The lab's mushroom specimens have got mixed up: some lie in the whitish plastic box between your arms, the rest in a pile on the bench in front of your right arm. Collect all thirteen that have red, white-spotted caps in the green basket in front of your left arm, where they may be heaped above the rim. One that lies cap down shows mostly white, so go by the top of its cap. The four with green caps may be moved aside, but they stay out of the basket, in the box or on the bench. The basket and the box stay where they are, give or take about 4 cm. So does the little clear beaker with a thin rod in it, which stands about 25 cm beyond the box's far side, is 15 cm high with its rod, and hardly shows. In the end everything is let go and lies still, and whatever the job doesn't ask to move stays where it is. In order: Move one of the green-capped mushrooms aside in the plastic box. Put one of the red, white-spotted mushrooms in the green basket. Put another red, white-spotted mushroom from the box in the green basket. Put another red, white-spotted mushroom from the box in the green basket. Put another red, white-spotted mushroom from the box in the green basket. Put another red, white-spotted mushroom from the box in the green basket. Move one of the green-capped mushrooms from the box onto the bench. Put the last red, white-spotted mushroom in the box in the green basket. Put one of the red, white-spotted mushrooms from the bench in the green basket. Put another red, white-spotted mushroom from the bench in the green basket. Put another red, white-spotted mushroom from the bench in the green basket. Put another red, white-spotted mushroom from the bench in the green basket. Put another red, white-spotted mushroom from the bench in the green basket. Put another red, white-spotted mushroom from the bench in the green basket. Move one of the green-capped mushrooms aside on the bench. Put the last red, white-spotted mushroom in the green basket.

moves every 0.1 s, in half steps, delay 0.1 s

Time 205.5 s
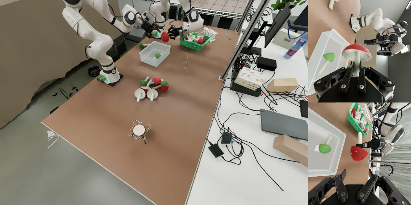C554 R506641547577564491561423480080e357559518 L525648575406533510467406504019e544578665

R473550412499502530500 L564508592491518474490
R473546412500504529500 L563508589492518473490
R473546412500504529500 L562510586490518472490
R472546413500504529500 L563512582490518472490
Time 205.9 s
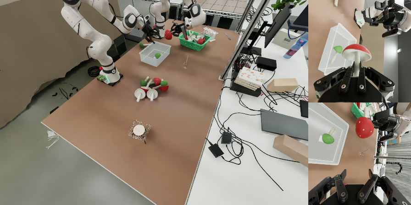C554 R505646533568573488570431479080e361554509 L535649586412546514456411513018e543572670

R471546415500504529500 L565514578490516469490
R470544417501502527500 L565516578490516469490
R470544417501502527500 L566518577488514468490
R470544417501502527500 L566518577488514468490
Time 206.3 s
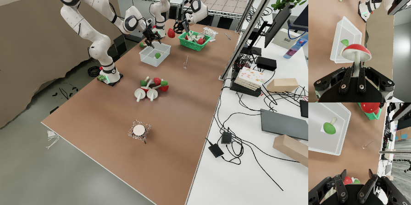C554 R504650518558580486577440478080e364551502 L545650597421559517445420522018e540566677

R470544419502502526500 L565518578490516469490
R471544422502502526500 L565518578490516469490
R472546423502502526500 L566518577490516469490
R471546425502502526500 L566518577490514469490
